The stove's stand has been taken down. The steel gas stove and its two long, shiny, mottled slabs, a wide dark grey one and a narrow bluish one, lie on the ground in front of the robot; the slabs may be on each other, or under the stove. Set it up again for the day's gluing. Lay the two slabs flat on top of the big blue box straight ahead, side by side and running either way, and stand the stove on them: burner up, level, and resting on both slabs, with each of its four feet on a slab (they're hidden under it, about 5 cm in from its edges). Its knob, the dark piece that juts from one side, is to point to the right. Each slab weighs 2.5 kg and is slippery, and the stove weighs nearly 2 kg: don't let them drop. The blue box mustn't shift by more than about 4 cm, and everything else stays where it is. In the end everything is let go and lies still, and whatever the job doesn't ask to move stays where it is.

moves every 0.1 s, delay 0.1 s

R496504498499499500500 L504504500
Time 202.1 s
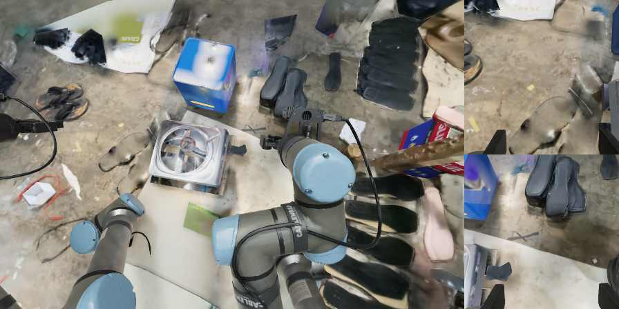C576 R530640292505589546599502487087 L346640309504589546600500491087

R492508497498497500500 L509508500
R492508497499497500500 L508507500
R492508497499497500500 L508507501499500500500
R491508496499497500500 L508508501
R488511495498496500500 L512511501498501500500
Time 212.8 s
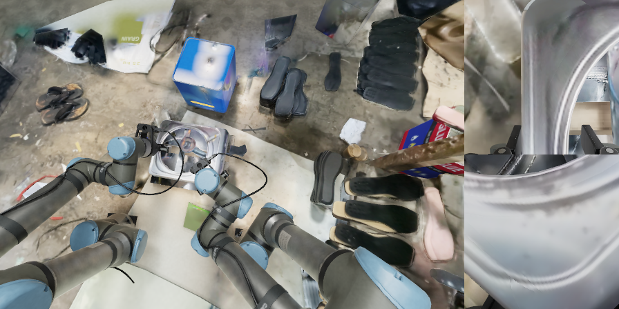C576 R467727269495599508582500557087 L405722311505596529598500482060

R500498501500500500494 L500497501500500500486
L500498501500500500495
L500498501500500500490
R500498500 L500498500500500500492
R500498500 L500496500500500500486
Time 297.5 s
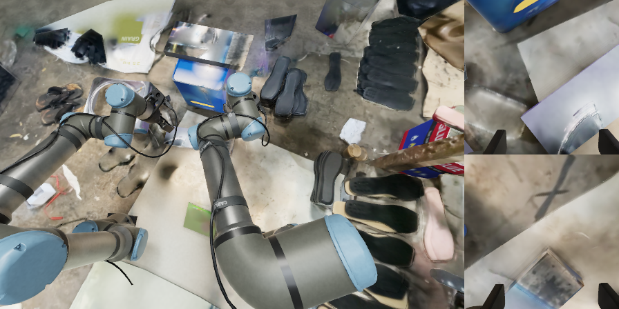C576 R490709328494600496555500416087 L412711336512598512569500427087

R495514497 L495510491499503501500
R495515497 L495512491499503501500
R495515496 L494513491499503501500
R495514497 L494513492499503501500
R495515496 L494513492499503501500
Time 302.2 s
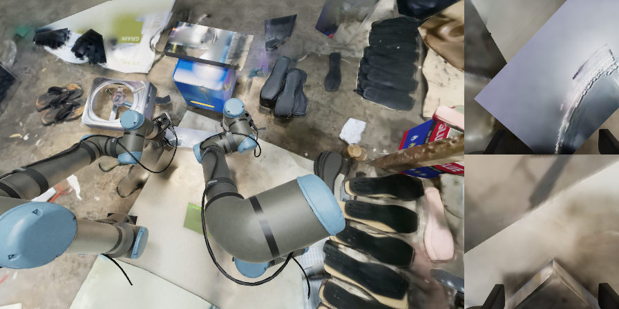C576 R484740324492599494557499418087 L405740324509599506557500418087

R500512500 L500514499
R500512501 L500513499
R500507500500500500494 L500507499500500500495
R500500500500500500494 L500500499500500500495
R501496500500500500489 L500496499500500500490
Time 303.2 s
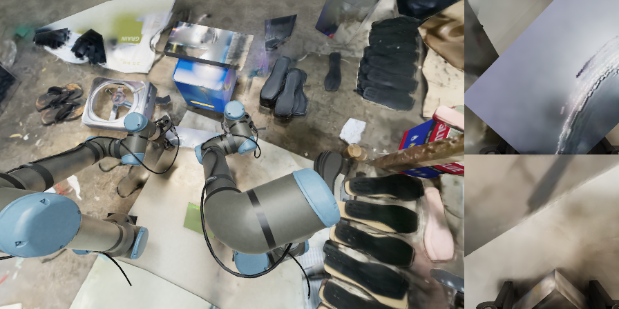C576 R485744324492600493557499418072 L405744323508600505557500418071

R498498501501500501488 L501497501501500499489
R498498501501500501489 L502498501501500499490
R498498501500500500484 L502498501500500500486
R498498501500500500484 L502498501500500500487
R498497501500500500479 L502498501500500500481
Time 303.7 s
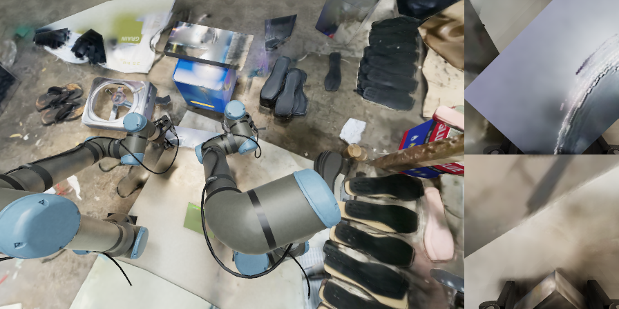C576 R485744324492600494557499418069 L404743323508600505558500418067

R497498501501500501480 L502498500501501499482
R497497501501499501474 L502498500501501499477
R497497501501499501474 L502497500501501499477
R497495501500499500474 L503496501500500500478
R497494501 L503495501500500500478
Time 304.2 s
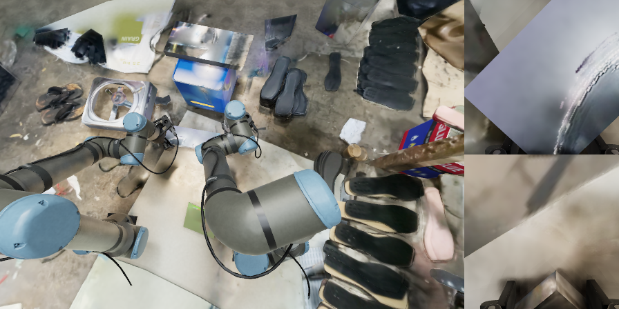C576 R485744323492600494557499418069 L404743323508600505557500418065

R497492502 L503493501501500500478
R496491503 L503492501501500499479
R496488503 L503490501501500499479
R496486503 L503489500500500499479
R496485503 L503488502
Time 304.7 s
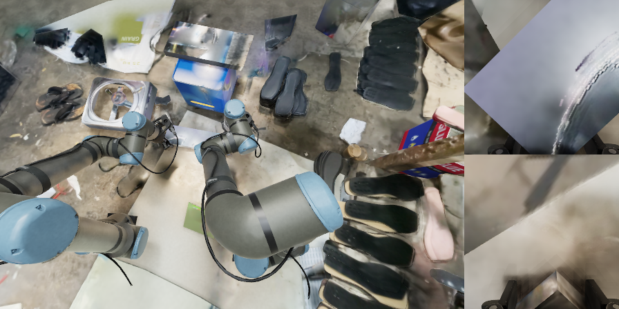C576 R485741323493600493557498418067 L404741323507600505557500418063

R496485503 L503488502
R496485503 L503488502
R496485503 L503487501
R496487503 L503488501
R496488503 L503490501
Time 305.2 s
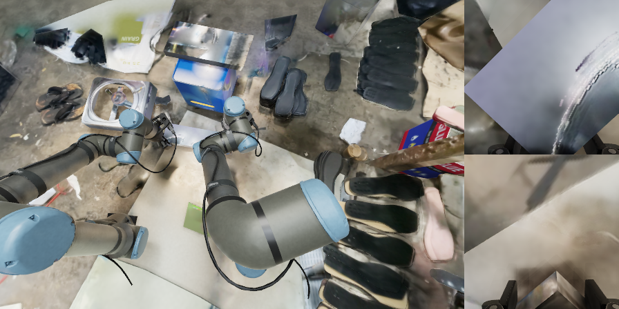C576 R485736323493600493557498418067 L404736323507600505558500418062

R496491503 L503493502
R496494503 L503496502
R496496503 L503497502
R496496503 L503497502
R496496503 L503497502
R496496503 L503497502
R496496503 L503497501
R496496503 L503497501
R496496503 L503497501
R496496503 L503498501
R496496503 L503498501
R496496503 L503498501
R496496503 L503498501
R497494503 L503495502
R497491504 L503492502
R497491504 L503493502
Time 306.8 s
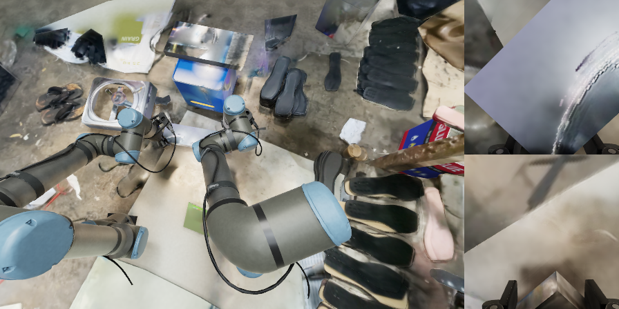C576 R485734323493600493557498418066 L404735323507600505558500418062

R496494503 L503495502
R496492503 L503493503
R497488504 L503489504
R497483505 L504485505
R497482506 L504483505
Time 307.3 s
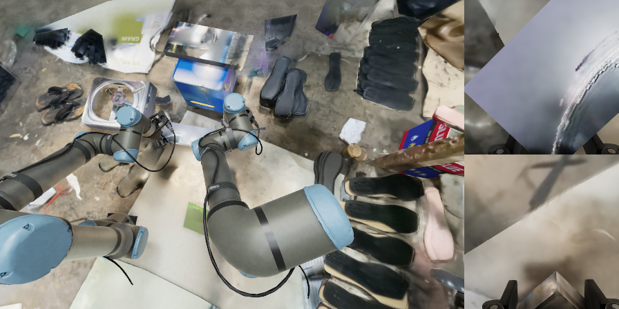C576 R485731324493600493557498418066 L404732324507600505558500418062

R497481506 L503482505
R497481506 L503482504
R497481505 L503482504
R497481505501501501490 L504482504
R497481506 L504482505
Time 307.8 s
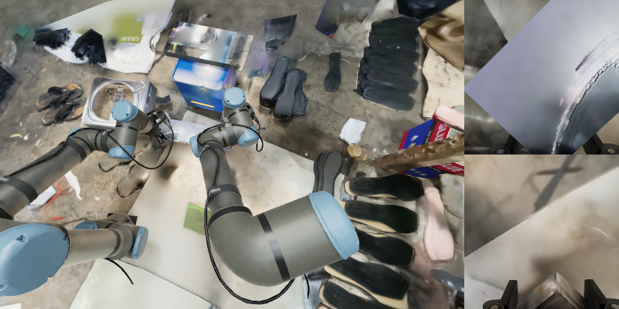C576 R486725325493600493557498418066 L404726325507600505558500418061

R497481506 L504482505
R497480506 L503482505
R497480505 L503482504
R497480505 L504482504
R497481505 L504482504
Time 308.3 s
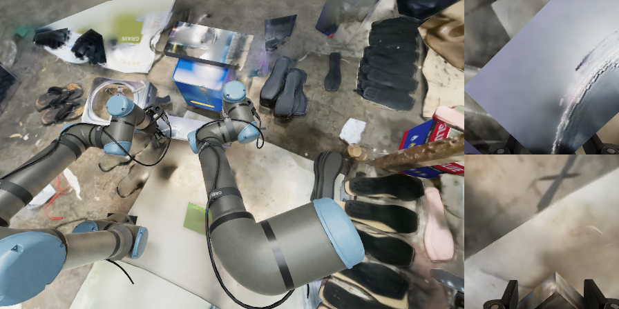C576 R486718327493600493557498418065 L404718326507600505558500418061

R497481506 L504482505
R497481506 L503482505501501499490
R497481506 L503482505
R497481505 L503482505
R497481506 L504482505
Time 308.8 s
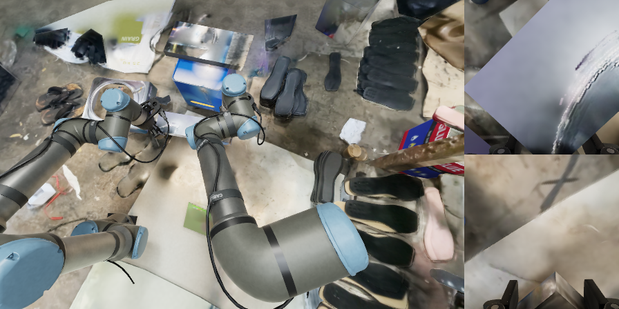C576 R486711329493600493557498418065 L404711328507600505557500418060

R497481506 L504482505
R497481507 L504482506
R497481506 L504482506
R498481507 L504482507
R498481507 L504482507
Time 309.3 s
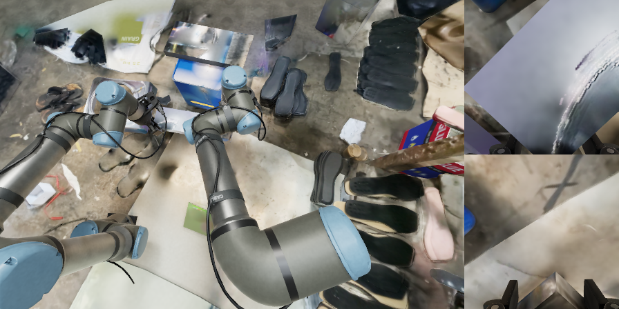C576 R486705331493600493557498418065 L405705330507600505557500418060

R498481508 L504483507
R497482507 L504483507501501499490
R497482507501501501490 L504483507
R498482508 L504483508
R498482508 L504483508
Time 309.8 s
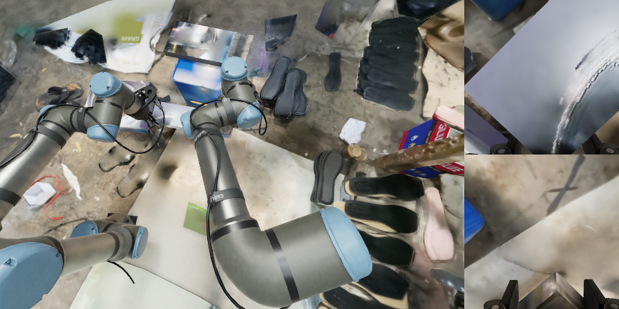C576 R487698333493600493556498417064 L405698333507600505557500418060

R498482509 L504484508
R497484508 L504485508
R498484509 L504486509
R498485509 L504486509501501499490
R498485509 L504486509
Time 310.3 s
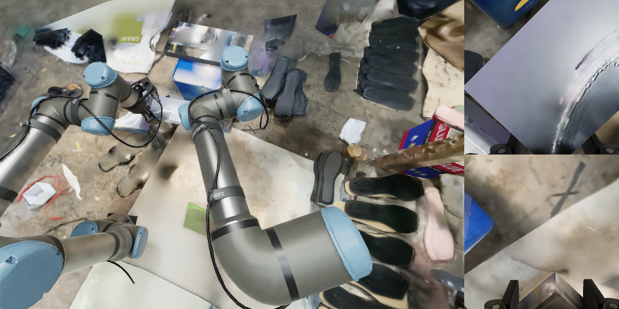C576 R487692337493600494556499417064 L405692337508600505557500417060

R498485509 L504486509
R498485509 L505485510
R498485510500501501490 L505486510500501500490
R498485510 L505486510
R498485510 L504487510
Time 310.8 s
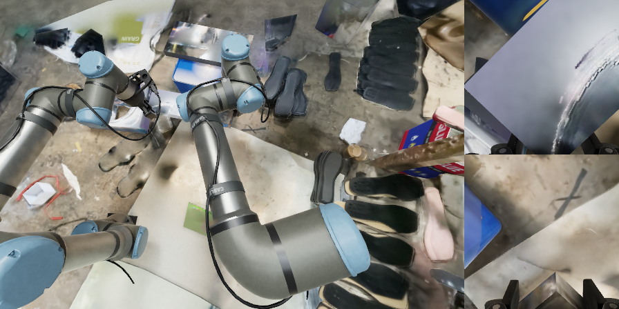C576 R488687340493600494555499417063 L406687341507600505556500417058

R497485510 L504486510
R497485510 L505486510
R497485510 L505486510
R498486510 L505487510501501499490
R498486510 L505487510
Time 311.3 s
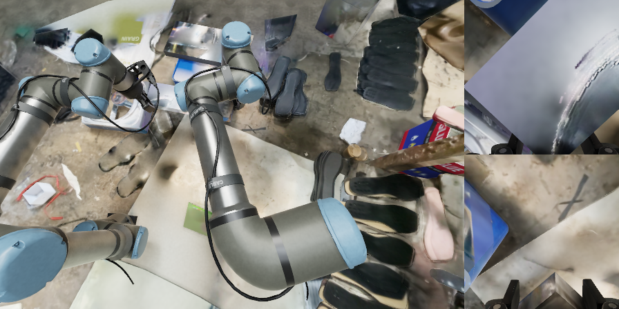C576 R489681345493600494555499416063 L406681346507600505556500417058

R498486510 L505488511
R498487511501501501490 L505488512500501499490
R498488512 L505489512
R498489512 L505489513
R498489513 L505491513
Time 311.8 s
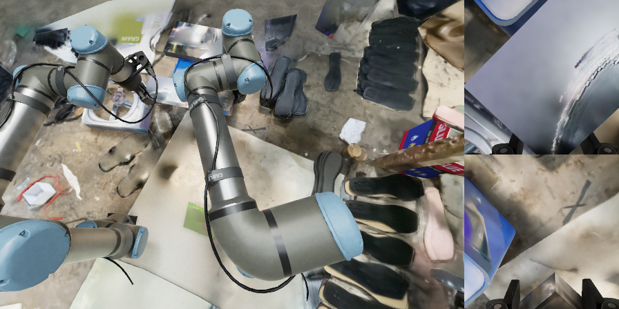C576 R489677349493600494554499416062 L407677351507600505555500416057

R498490513 L505492514501502499490
R498491514 L505493514
R498493513 L506493514
R498494514500501501490 L506495515
R498495514 L506496515
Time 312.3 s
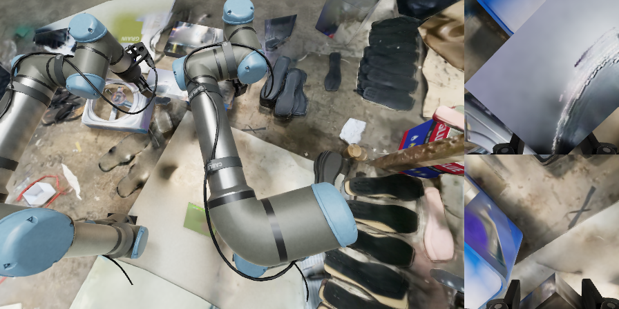C576 R490674355493600494554499416061 L407674357507600505554500416056

R498496514 L506497515
R498497514 L506497515
R498497514 L506498515500501499490
R498497514 L506499515
R498498514501501501490 L506500514
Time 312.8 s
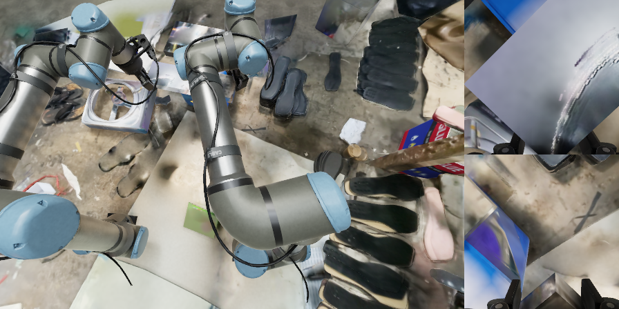C576 R491674361492600494553498415060 L408674364507600505553500415055

R498499514 L506500515500501499490
R498498515 L506499515
R497498515 L506499515
R497498514 L506500514501502499490
R498499513 L506500514
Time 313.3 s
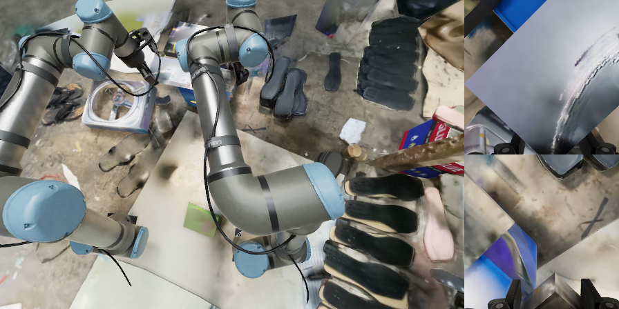C576 R492675367492600494552499414060 L409675370507600504553500415055

R497498509 L506499510
R497500508 L506501509
R497502508500501501490 L505503507
R497502508 L506503508
R496503506 L505503506
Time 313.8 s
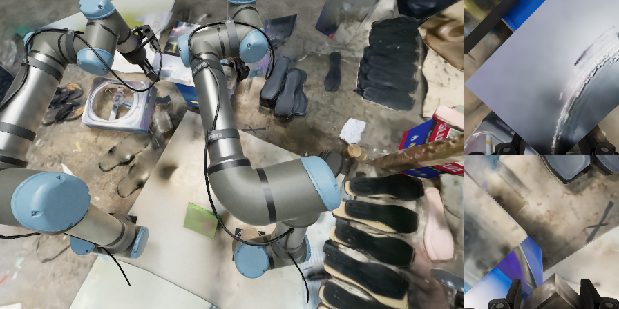C576 R493676371492600494551499414058 L409677375507600504552500414054

R496504504 L505505504
R496505504 L505506503
R496503502 L505505502
R495503502 L505504501
R495503501 L505504500
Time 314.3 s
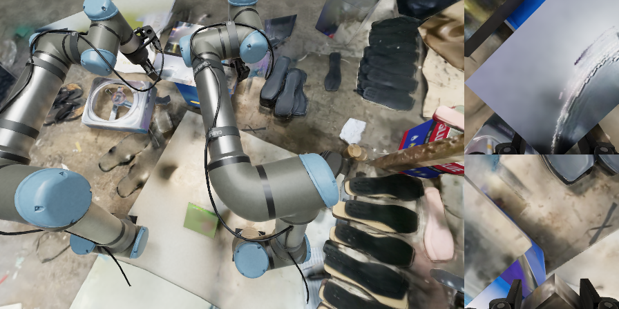C576 R493679372492600494551499414058 L410679376508600505552500414053

R495504501 L505505500
R495503501 L505505500
R495502501 L505504500
R495502501 L505503500
R495502501 L505502500
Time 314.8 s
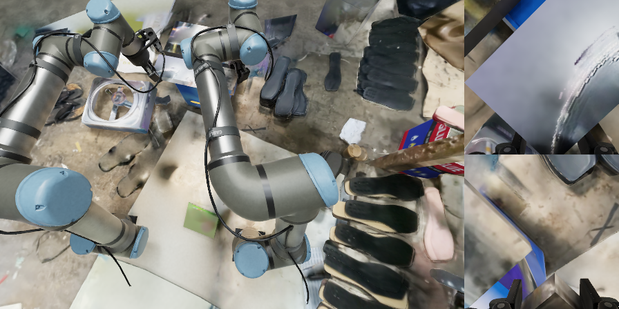C576 R493681372492599494551499414058 L410681377508600505552500414053

R495501501 L505502500
R495501501 L505502499
R495501501 L505502499
R495501501 L505502500
R495500501 L505501500
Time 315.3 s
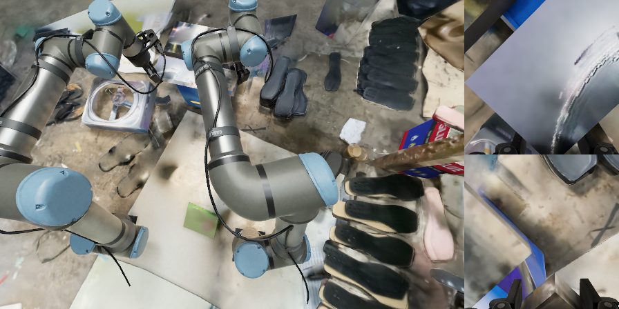C576 R493683372492599494551499414058 L409683376508600505552500414053

R495500501 L505502500
R495500501 L505502499
R495500501 L505502499
R495500501 L505501500
R495500501 L505501500
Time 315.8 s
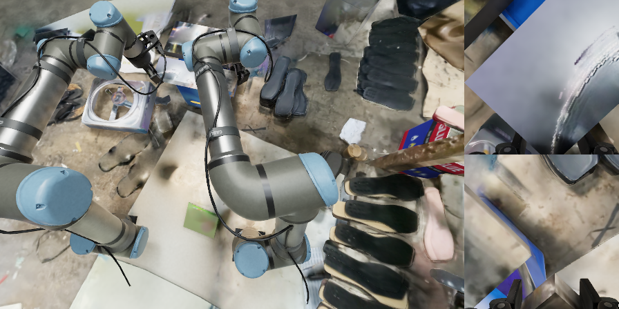C576 R493684372492599494551499414058 L409684376508600505552500414053

R495500501 L505501500
R495500501 L505501500
R495500501 L505501500
R495500501 L505500500
R495499501 L505500500
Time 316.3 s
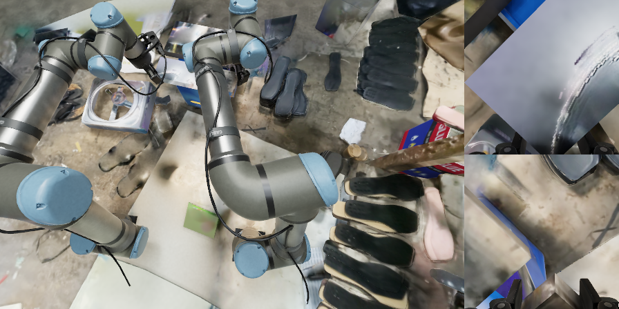C576 R493685372492599494551499414058 L410685377508600505552500414053

R495498501 L505499499
R495498501 L505499499
R495498501 L505499499
R495497501 L505498500
R495497501 L505498500
R495497501 L505498500
R495497501 L505498500
R495497501 L505498500
R495498501 L505498500
R495497501 L505498500
R495497501 L505498500
R495499501 L505499500
R495500501 L505500500
R495501501 L505501500
R495500501 L505502499
R495500500 L505502499
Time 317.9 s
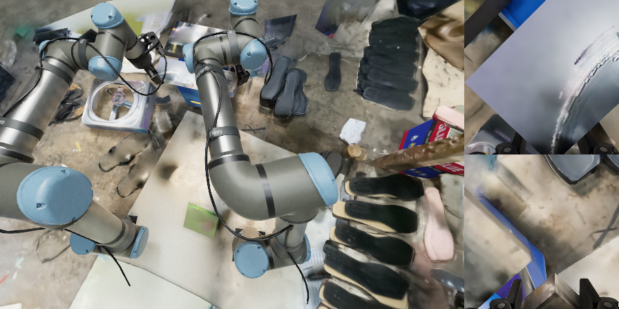C576 R493685373492600494551499414058 L410685377508600505552500414052

R495500500 L505502498
R497499500501499501516 L503501499499501499518
R500500500500500500516 L500500500500500500518
R500500500500500500516 L500500500500500500521
R501500500500500500510 L499500501500500500509
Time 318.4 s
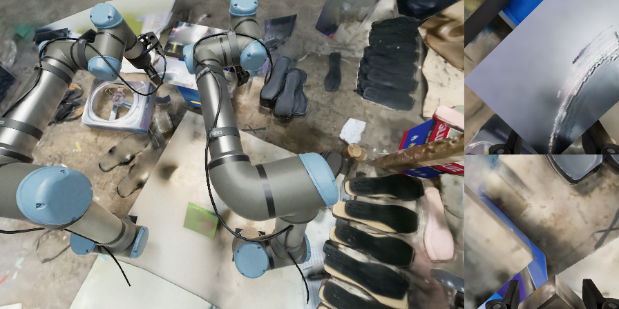C576 R493686373492599494551499414068 L409685377508600505552501414066

hold
hold
hold
hold
R500493500 L500494500
R500487500 L500488500
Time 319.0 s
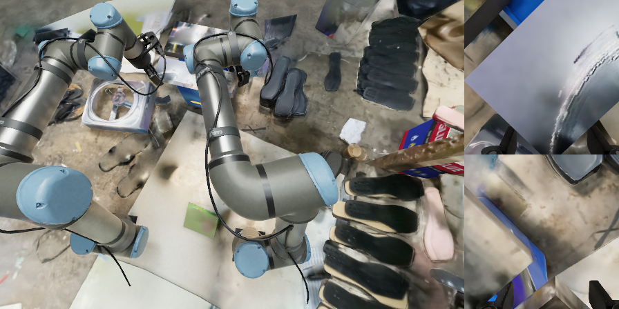C576 R493686373492599494551499414073 L409685377508600505551500414070

R500482500 L500483500
R500482500 L500482500
R500482500 L500481500
R500482500 L500481499
R500482500 L500481499
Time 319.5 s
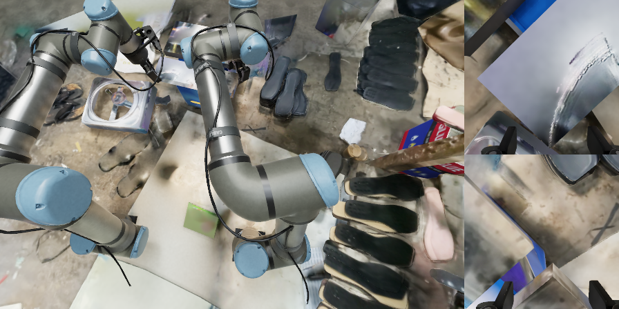C576 R493678373492599494551499414073 L409678377508600505551500414070

R500487500 L500486499
R497488499 L498487500
R494488499500498499500 L496487500501499500500
R491484498500497499500 L493483500501498500500
R491485498500496499500 L493484500
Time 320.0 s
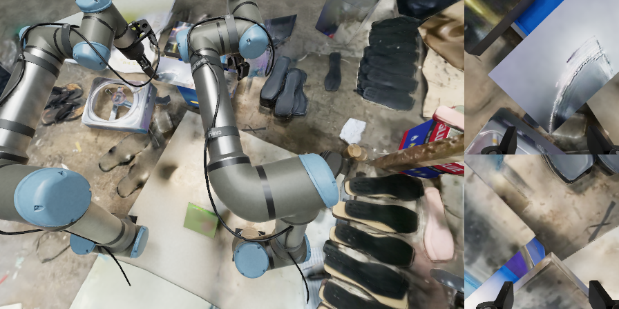C576 R491672372492600494553499415073 L408672377508600505552500415070

R491486498500497500500 L492483500501498500500
R491485498501497500500 L493484500501498499500
R492486498501497500500 L493484500
R489492497500495499514 L492490500500497499517
R487496497500494499514 L489495500500497500517
